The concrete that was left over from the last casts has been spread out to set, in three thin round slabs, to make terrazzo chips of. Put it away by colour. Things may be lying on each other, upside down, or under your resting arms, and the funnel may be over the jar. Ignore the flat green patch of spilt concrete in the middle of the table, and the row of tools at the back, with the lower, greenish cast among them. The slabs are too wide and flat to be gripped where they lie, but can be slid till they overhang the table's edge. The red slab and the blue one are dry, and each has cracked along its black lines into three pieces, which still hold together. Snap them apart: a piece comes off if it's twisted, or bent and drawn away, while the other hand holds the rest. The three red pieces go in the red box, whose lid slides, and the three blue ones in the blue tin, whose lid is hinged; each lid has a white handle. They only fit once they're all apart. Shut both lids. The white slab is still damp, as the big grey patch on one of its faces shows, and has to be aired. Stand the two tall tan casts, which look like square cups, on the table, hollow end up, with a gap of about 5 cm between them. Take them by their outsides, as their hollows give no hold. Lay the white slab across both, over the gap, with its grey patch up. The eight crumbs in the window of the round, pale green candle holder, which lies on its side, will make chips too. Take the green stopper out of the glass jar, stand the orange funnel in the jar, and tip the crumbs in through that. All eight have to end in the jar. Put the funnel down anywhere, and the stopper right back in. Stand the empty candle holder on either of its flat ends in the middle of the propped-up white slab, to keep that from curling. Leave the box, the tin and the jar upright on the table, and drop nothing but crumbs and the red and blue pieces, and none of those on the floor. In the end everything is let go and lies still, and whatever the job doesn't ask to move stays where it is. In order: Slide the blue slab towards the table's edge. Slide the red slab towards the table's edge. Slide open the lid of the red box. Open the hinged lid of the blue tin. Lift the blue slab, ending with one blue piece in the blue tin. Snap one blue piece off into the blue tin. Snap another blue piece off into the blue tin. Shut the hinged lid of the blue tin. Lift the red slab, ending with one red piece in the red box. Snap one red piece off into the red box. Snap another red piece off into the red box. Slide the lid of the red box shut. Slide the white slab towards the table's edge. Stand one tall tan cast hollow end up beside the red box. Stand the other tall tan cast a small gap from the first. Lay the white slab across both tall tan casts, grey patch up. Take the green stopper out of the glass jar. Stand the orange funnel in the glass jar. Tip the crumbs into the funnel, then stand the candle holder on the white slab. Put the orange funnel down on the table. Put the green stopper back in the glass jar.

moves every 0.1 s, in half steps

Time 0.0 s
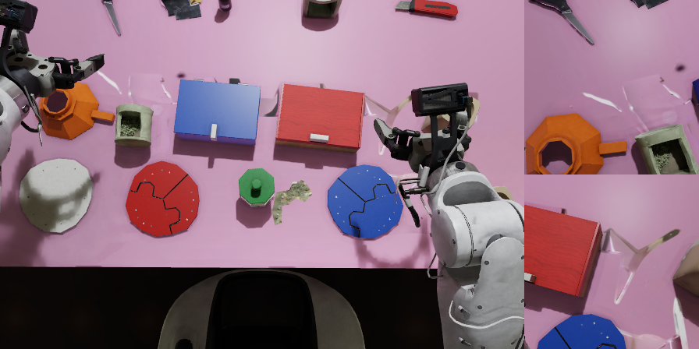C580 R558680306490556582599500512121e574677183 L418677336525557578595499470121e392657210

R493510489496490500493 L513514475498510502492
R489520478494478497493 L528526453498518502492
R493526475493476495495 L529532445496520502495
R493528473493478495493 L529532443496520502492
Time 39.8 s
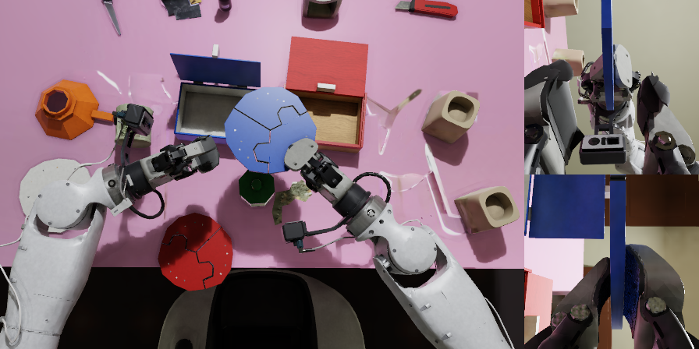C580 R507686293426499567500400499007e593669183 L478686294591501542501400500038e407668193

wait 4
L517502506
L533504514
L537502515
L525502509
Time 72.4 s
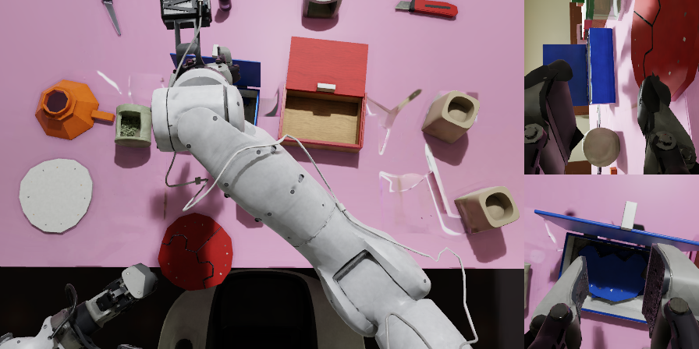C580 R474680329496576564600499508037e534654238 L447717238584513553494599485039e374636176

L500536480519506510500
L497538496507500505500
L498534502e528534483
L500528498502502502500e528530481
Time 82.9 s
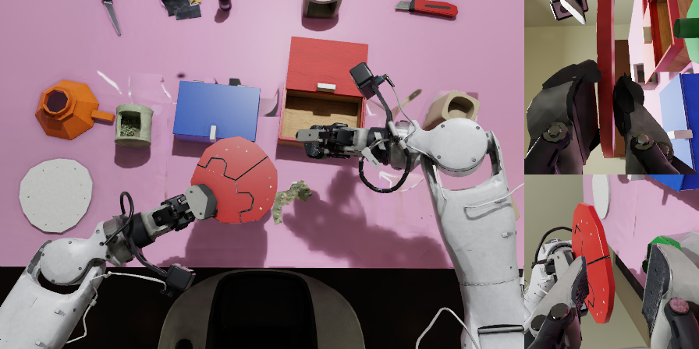C580 R513692298410538520540592503038e584670209 L478693274592502539498600499007e394660180

R524492499500502514500e519494492 L527478542502506496493e504512549
R527486495500502520500e523492491 L534482550500506498493e509514560
R537492494497502522500 L541474561502508498493
R523494497498502514500 L527480542502506498493
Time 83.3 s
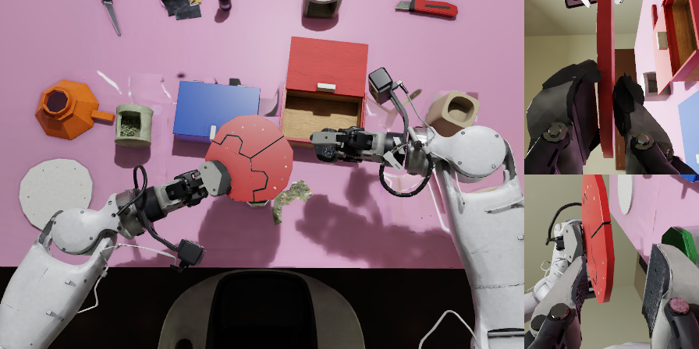C580 R518690297405526519526596502038e587669207 L484689283594501535499600500007e397663190

R520494500501502512500 L524484537502504498493
R518488498500502514500e519492496 L526492535500504498493
R520492500501502512500e523490497 L526488537500506498493
R516498498501500508500 L520492531
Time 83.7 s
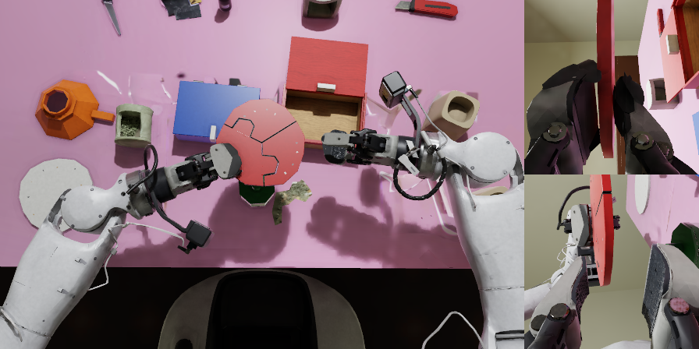C580 R522688296403517520517599501038e589669206 L488687289595500532500600500007e400665197

R510494499499500508500 L517492526502502498493
R510492503501502506500 L516494520
R508492503501502506500e518490500 L512496516500502498493
R504494502e522488503 L508496513
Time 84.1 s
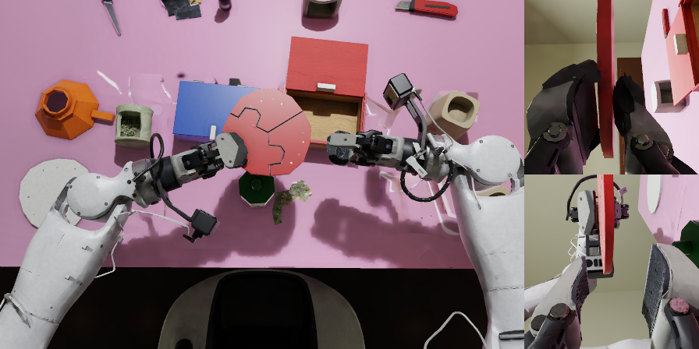C580 R524687295403511520512599500038e590668206 L491686293595499531500600501007e402666201

R498496502499500506500 L505498507
R490488503500500514500 L504498502
R485488504500500518500
R487488506500502514500
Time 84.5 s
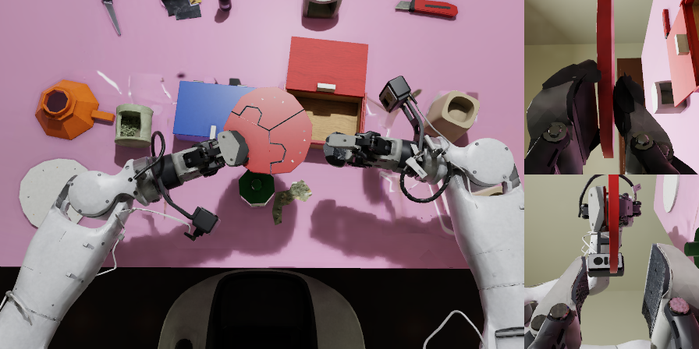C580 R522687295402503520502600499038e590668207 L491686293595499531501600501007e403666202

R493492505501502506500e507494505
R498494504e514492504
hold
R499494506
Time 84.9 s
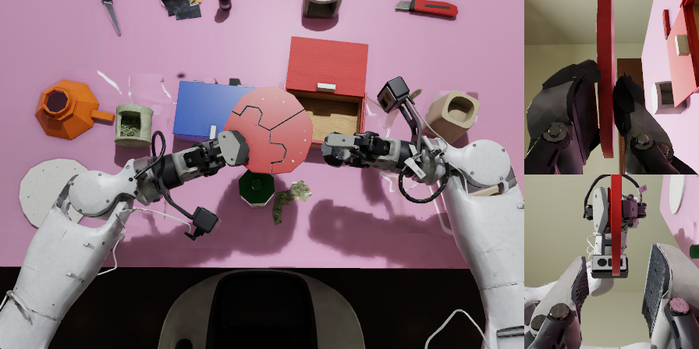C580 R522686295402501520500600499038e590668207 L491686293595499530501600501007e403666202

R499494506
R500496504
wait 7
R479500504
R465500506
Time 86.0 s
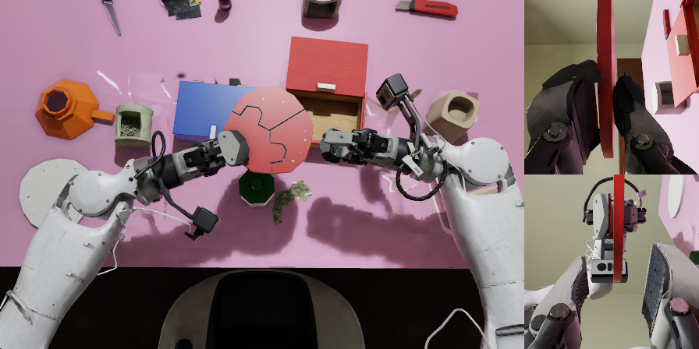C580 R520686297402501521501600500038e590668208 L491686293595499530501600501007e403666202

R461498505
R473498505
R479498504
R481500504e505496507
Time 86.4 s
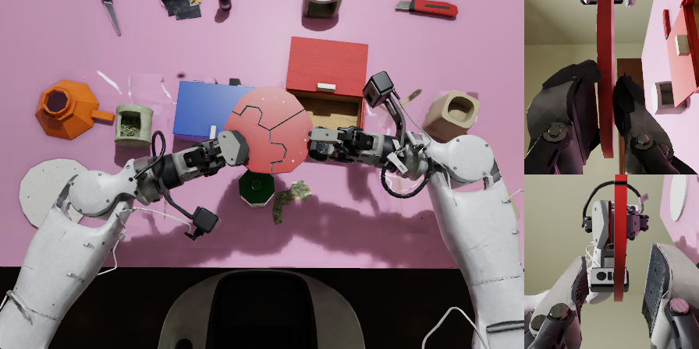C580 R515686298402501521501600500038e588668209 L491686293595499530501600501007e403666202

R482500502e505494509
R486500502
R486500502
R483498504
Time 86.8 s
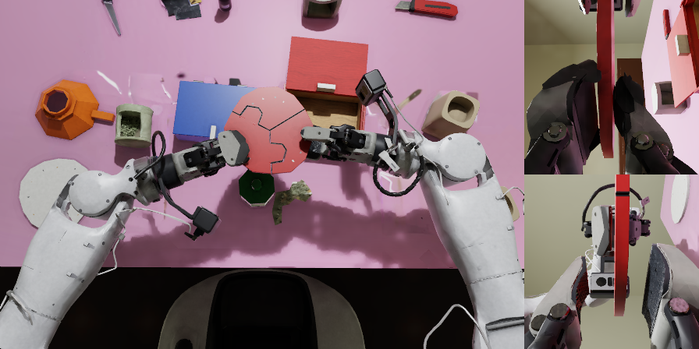C580 R512686298402501520501600500038e588668210 L491686293595499530501600501007e403666202

R486500502
R492500501500500500462
R496500500500500500462
R498500500500500500474
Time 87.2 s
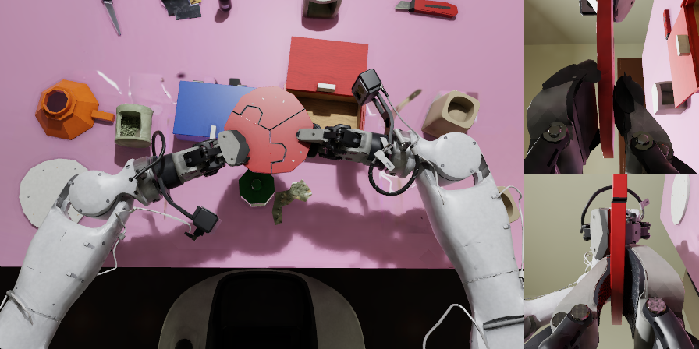C580 R510686298402501521501600500007e587668210 L491686294595499530501600501007e403666202

R498500500500500500493
R498500500500500500493
R498500500500500500494
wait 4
R498500498486500502494
R498500498473500505494
R500498498469500504494
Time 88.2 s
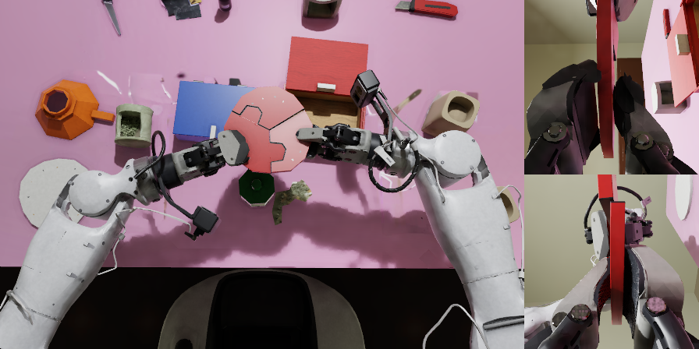C580 R510686299402503521500599487007e587668210 L491686294595499531501600501007e403666202

R500496498469498504494
R500494498469498506494
R500494500469500506494
R514494498479500504493
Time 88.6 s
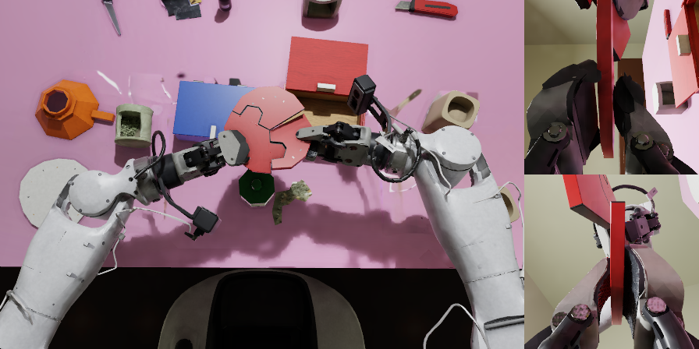C580 R510687298402505520498594466007e588668210 L491686293595499530501600501007e403666202

R529492495490500503494
R537496496
R532502498
R529502497
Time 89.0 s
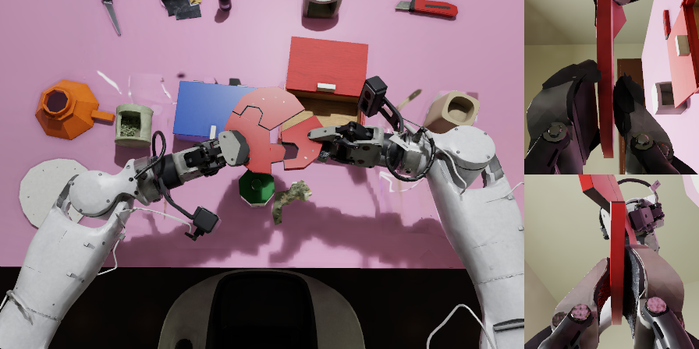C580 R516686298402504519497593463007e590667210 L491686293595499530501600501007e403666202

R524502499
R522500499
R520500498
R520500498e518488500
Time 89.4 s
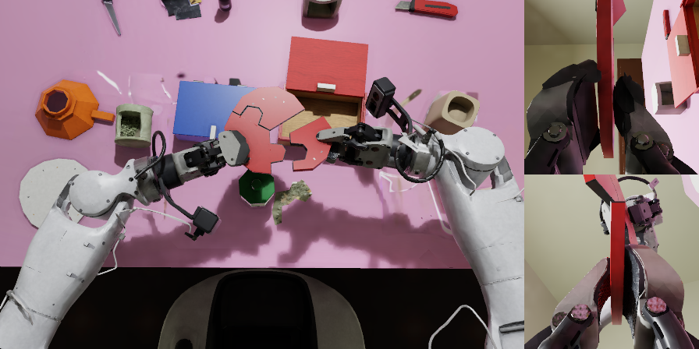C580 R519686297402504519497593463007e592666209 L491686293595499530501600501007e403666202

R520500498e520488502
R516504500
R508500501
R504500500
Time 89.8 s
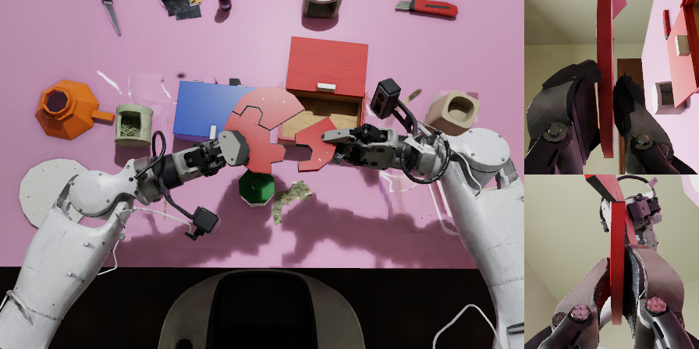C580 R521686297402504520497593463007e595665208 L491686293595499530501600501007e403666202

R504498500
R504498500
R504498502
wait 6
R509516475499508492493
R518532452498516482493
R514530451496512485493
R509522473496512483494
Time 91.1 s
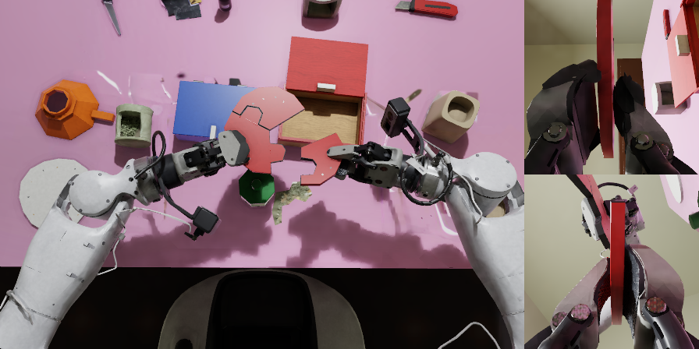C580 R524690291405514528502592461007e599664198 L491686293595499530501600501007e403666202

R511522493497520477493
R514520504497522473493
R511520509495522473493
R510516519497522473493
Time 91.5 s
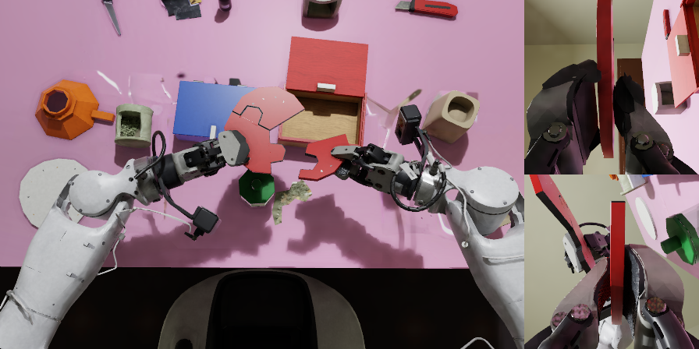C580 R527695293415532542513589457007e602662192 L491686293595499530501600501007e403666202

R509514523497522473493
R508512531497522473493
R508508535497522473493
R505506541497522473493
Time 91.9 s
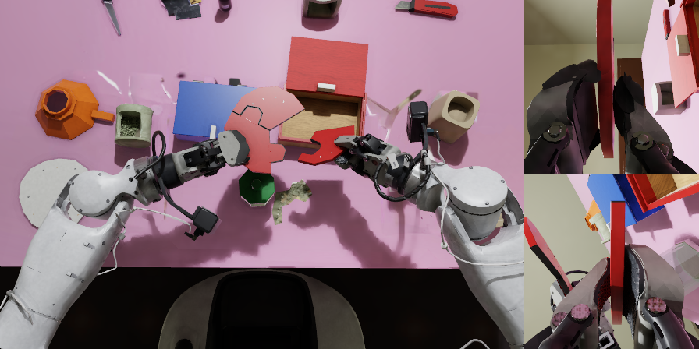C580 R530699300432550554522584450007e601663192 L491686293595499530501600501007e403666202

R503504545499522476493
R502504549499522476493
R502504549497522475493
R501512555499522474493
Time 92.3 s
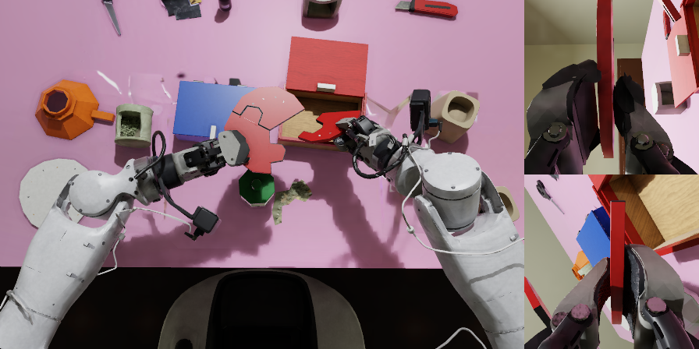C580 R532702310453563562529577444007e594667198 L491686293595499530501600501007e403666202

R499524558499522474493
R493540543498514484493
R488542529500506496493
R494542519500504498493
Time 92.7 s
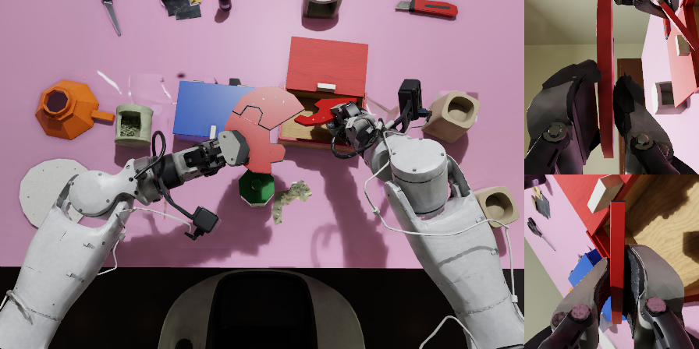C580 R531709317464567565531574441007e587670204 L491686293595499530501600501007e403666202

R496532514
R495524509e502494514
R497520508e506494513
R499520506
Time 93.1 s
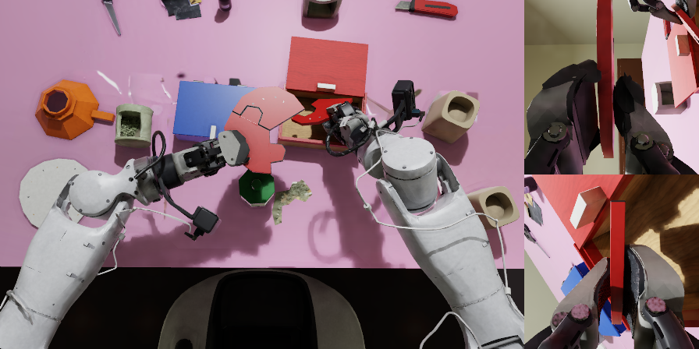C580 R530714319465567565531574440007e587670206 L491686293595499530501600501007e403666202

R499516506
R497514506
R496514503
R496514503
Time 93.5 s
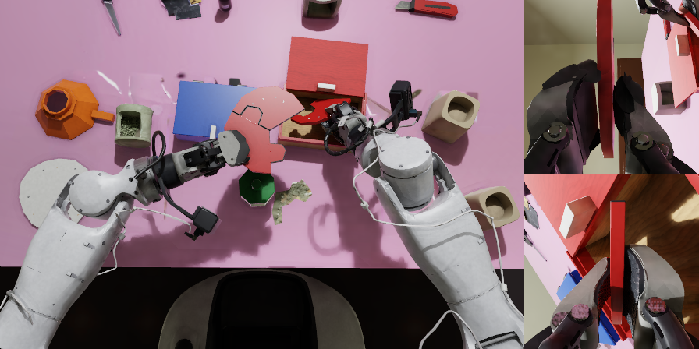C580 R530717320465567565531574440007e586670207 L491686293595499530501600501007e403666202

R498510504
R500504504e505496509
Re507496507
hold
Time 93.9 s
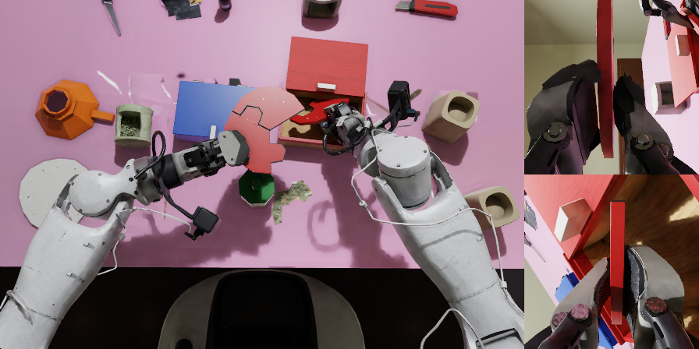C580 R530718320465567565531574440007e586670208 L491686293595499530501600501007e403666202

hold
hold
R500500500500500498519 L498500504500514500493
R500500500500500498519 L495500509500528500493
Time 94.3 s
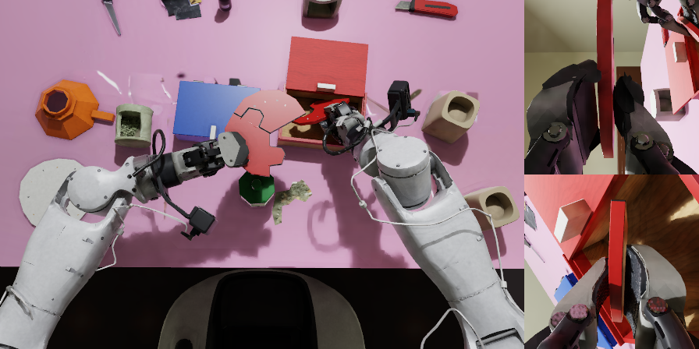C580 R530718321465567565532574440015e586669208 L491686293597499524501600500007e403665205

R500500500500500500516 L494498519502532500493
L496496520502532500493
R508476483 L498498518502532502493
R518454464 L498496520502530502493
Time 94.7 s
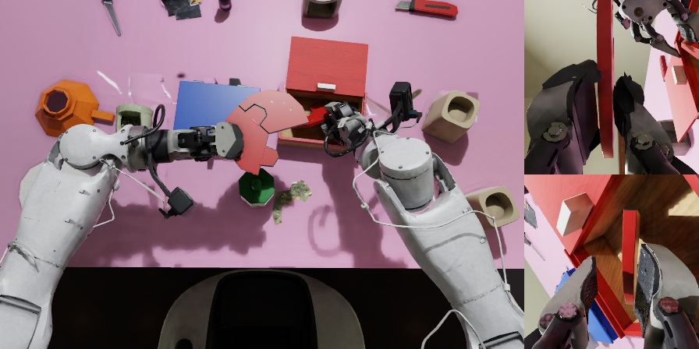C580 R531715318465568565532574440025e588669206 L490686295600499500501600500007e407662220

R515466474 L498496514500518500493
R513466473502496502500e537484480 L501498510e495484528
R515454463503494504500e550476474 Le486486512
R510448467511484509500 L500504498
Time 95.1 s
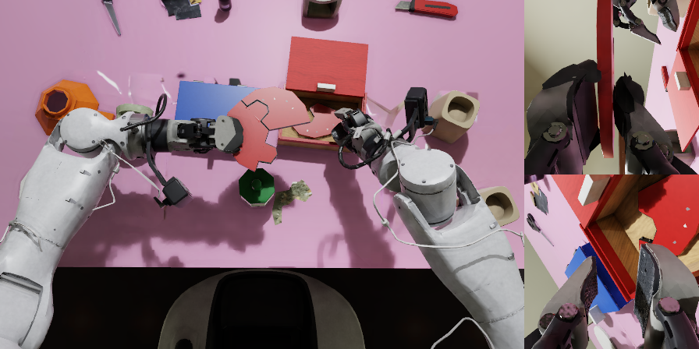C580 R533706313461564566531576444025e596666201 L490686297600498496502600500007e408659227

R497458475514476516500
R496472483514474518505
R495478489514474518505
R495484491514474518505
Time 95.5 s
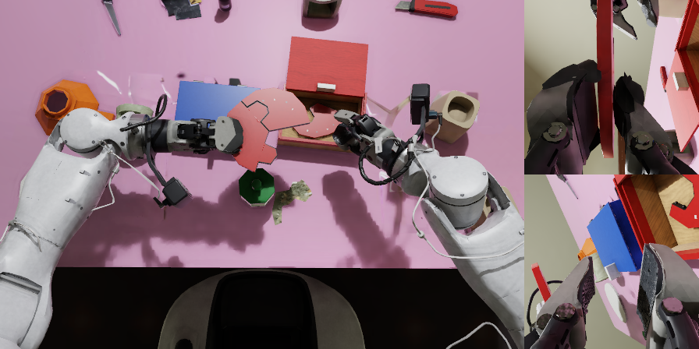C580 R531699309440550562529586459030e603660199 L490686297600499495501600500007e407659227

R495484493514474518500 Le485488506
R495482495514474518500 Le483486508
R494482497516474518500
R492482497516476518505
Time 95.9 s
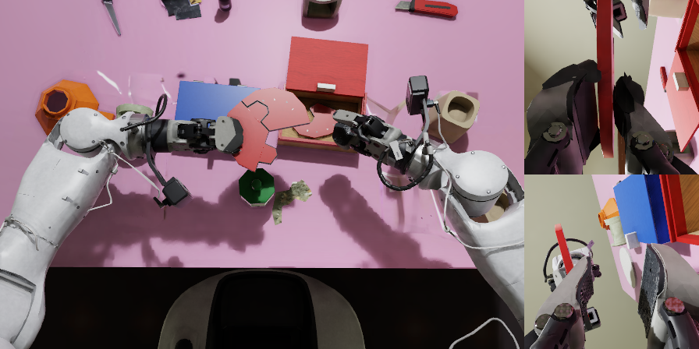C580 R529694308422533554523594475032e604659201 L490686297600499495501600500007e405657228

R490482497514476518505
R490480497514474520505
R490480497516474520500
R488480499516474520500
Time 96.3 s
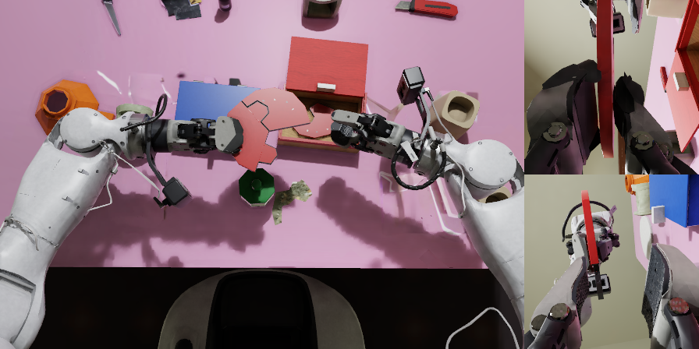C580 R526690306410516540512599489037e601660207 L490686297600499495501600500007e405657228

R486480498514474520500 Le489490505
R481484506510484513500 Le487488506
R479492508505492507500
R477494503503492504500
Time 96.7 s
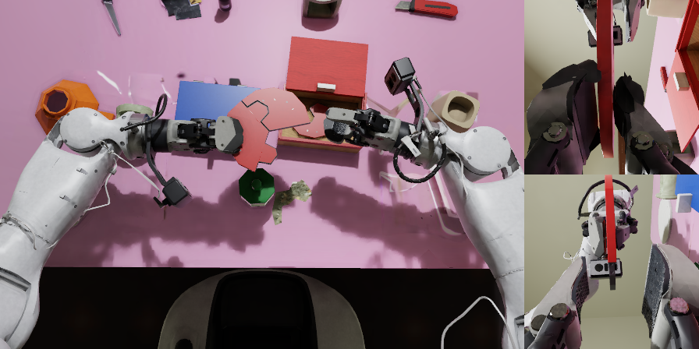C580 R523687307405506531505600496037e596662213 L490686297600499495501600500007e404656229

R481496504503494504500
R483496504503496504500
R484496500502496504500
R484496500502494502500
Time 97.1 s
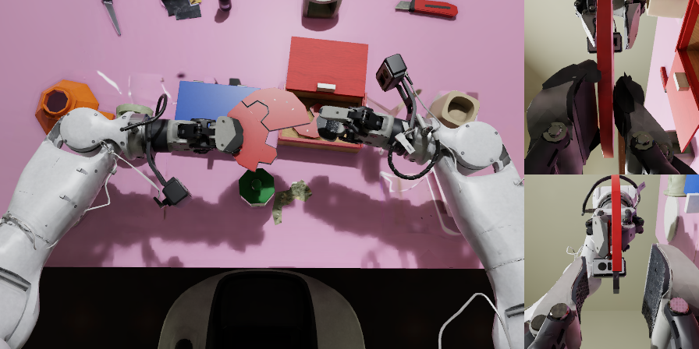C580 R520686307404502527502600499037e593662216 L490686297600499495501600500007e404656229

R486496502504494502500
R492498503 Le491492505
R496502500 Le491492505
hold
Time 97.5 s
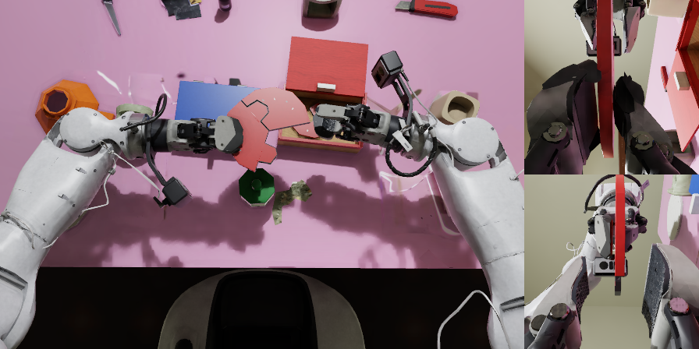C580 R519685308403501526501600500037e592662218 L490686297600499495501600500007e403655230

hold
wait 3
R479500504
R465500508
R463498510
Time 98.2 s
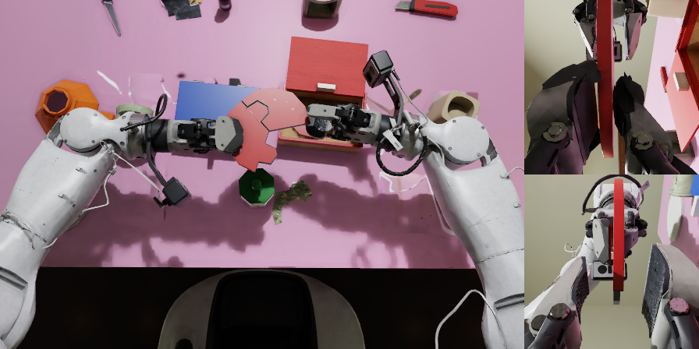C580 R514686308403501525501600500037e590663219 L490686297600499495501600500007e403655230

R477498509
R481500508
R483500508
R483498506
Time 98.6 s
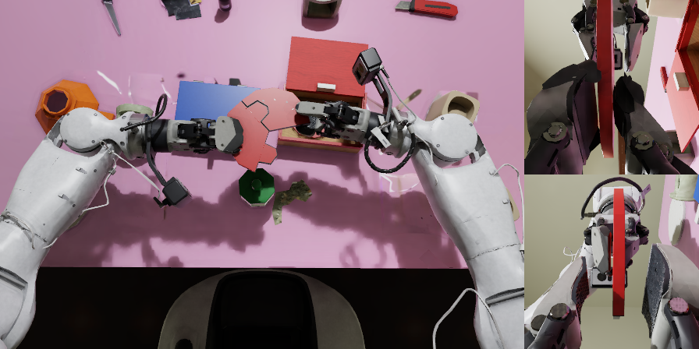C580 R510686309403501525501600500037e588664220 L490686297600499495501600500007e403655230

R487498506
R487498506
R485500506
R487500506
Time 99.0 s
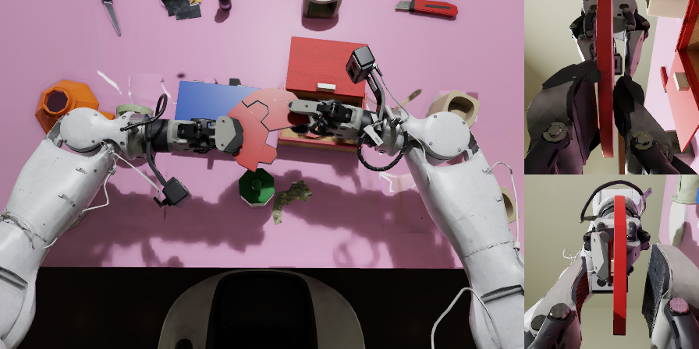C580 R507686310403501525501600500037e586664221 L490686297600499495501600500007e403655230

R493500505500502500462
R500498504500502500462
R500498500500500500474
R502500500500500500493
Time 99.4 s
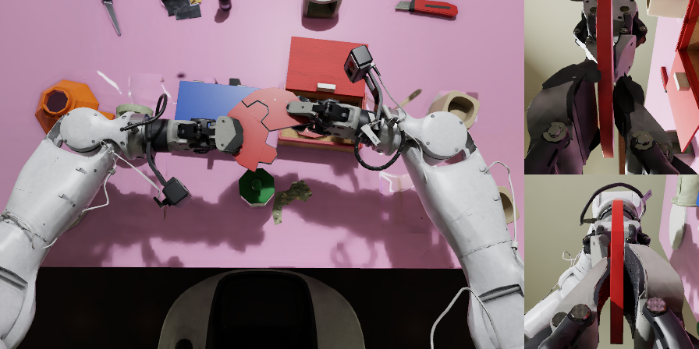C580 R506686310403501526501600500007e586664221 L490686297600499495501600500007e403655230

R502500500500500500493
R502498500500500500493
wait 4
R502500500491500491493
R500502500482500480493
R500502502481500474493
R500502500481500474493
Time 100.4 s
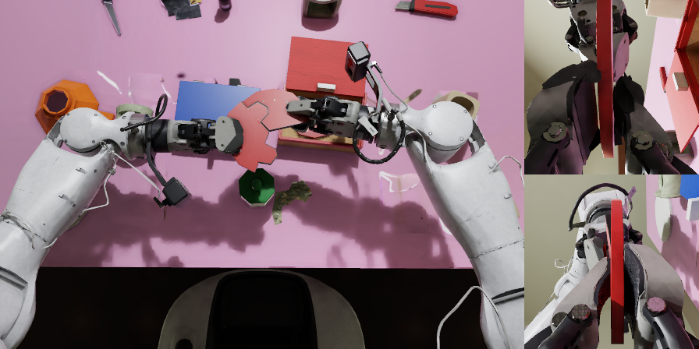C580 R506686310405517524514598487007e590662221 L490686297600499495501600500007e403655230

R502502500481500476493
R502502500481500476493
R508496513488500482493
R517494524495500489493
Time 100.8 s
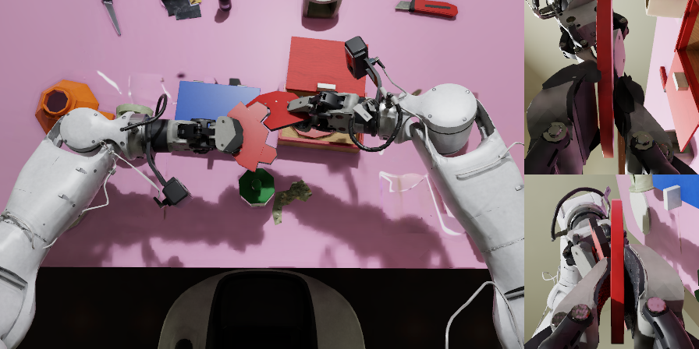C580 R508687311408533521528593476007e593658224 L490686297600499495501600500007e403655230

R523498529
R519500526
R513500522
R512500518
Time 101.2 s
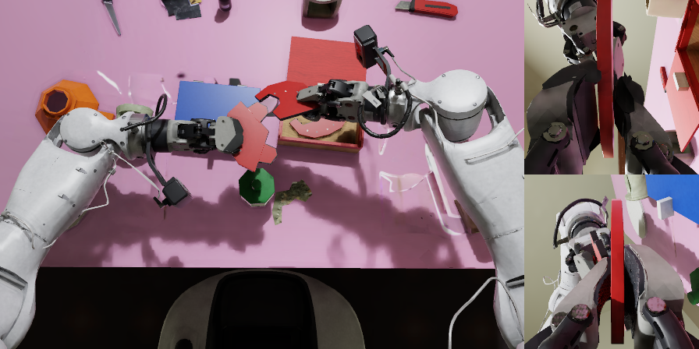C580 R511687316409535521529592475007e592656227 L490686297600499495501600500007e403655230

R510500515
R508500515
R508500513
R508498513
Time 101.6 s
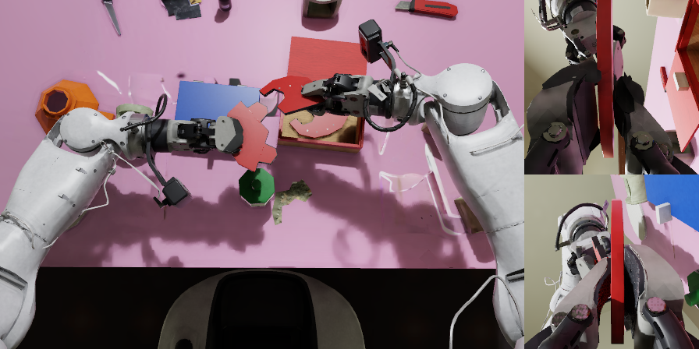C580 R513687318409535521529592475007e591655229 L490686297600499495501600500007e403655230

R507500511
R501500506
hold
hold
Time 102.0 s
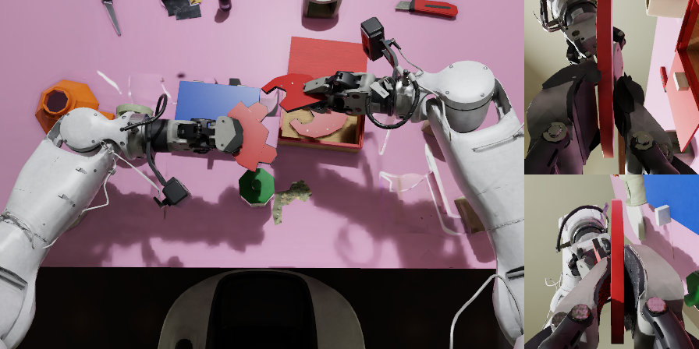C580 R514687319409535521529592475007e592655230 L490686297600499495501600500007e403655230

hold
R524516499503498488493
R553532498507498477493
R559534499507500477493
R555536497507500477493
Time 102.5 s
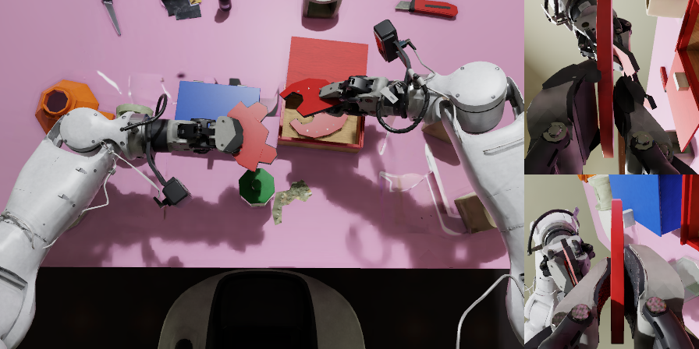C580 R523693318414546522542588479007e595653229 L490686297600499495501600500007e403655230

R555542497507500475493
R553540498507500477493
R526546501504500484493
R504552502503500492493
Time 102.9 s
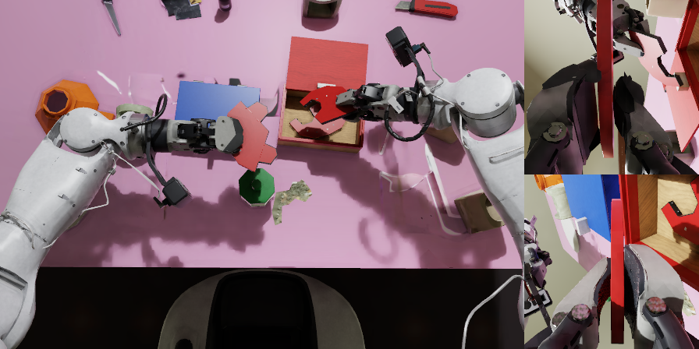C580 R530701318421556524554583483007e598651228 L490686297600499495501600500007e403655230

R494552503501500494493
R496542502
R494532501
R494524503
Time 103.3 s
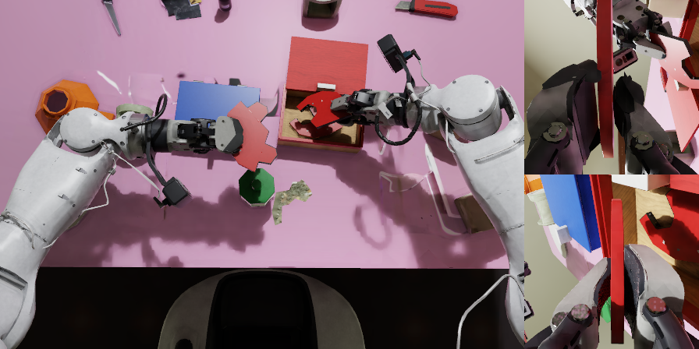C580 R529709319422558524555582483007e594653229 L490686297600499495501600500007e403655230

R492520503
R494518503
R496516503
R496514503
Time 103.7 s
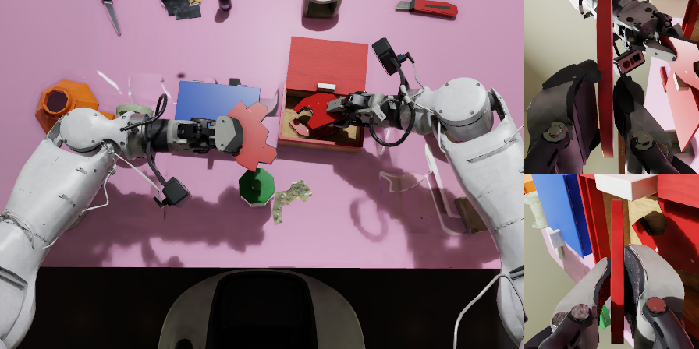C580 R528713319422558524555581483007e592654230 L490686297600499495501600500007e403655230

R496514503
R496512502
R498506502
hold
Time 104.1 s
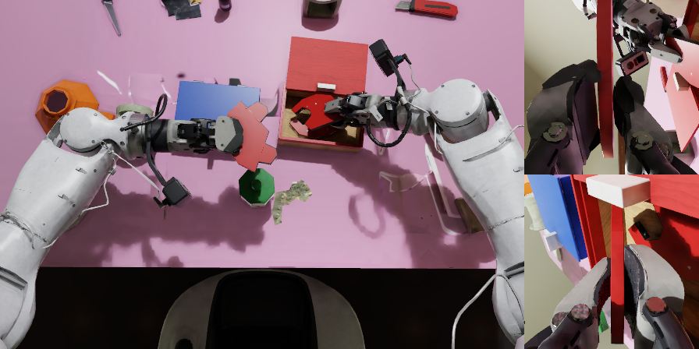C580 R527714319422558524555581483007e591654230 L490686297600499495501600500007e403655230

hold
hold
R500500502500500500519 L515504506495486507493
R500500502500500500519 L531510514492474515493
R500500500500500500516 L535514506490472517493
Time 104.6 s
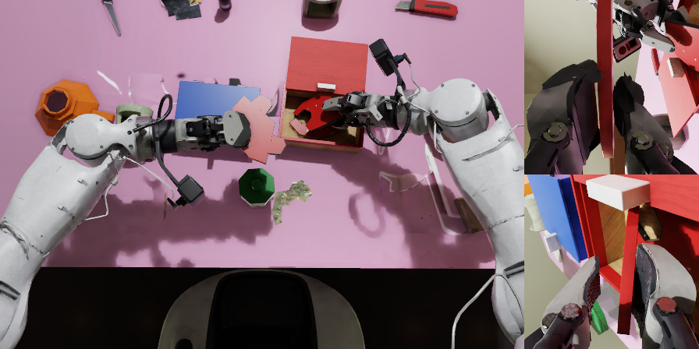C580 R527714319422558524555581483023e591654230 L493687300599506508495600496007e400655226

L536516504488472517493
R521480492 L536514502488472517493
R542460485 L536514502490472517493
R537468490 L525508497495484511493
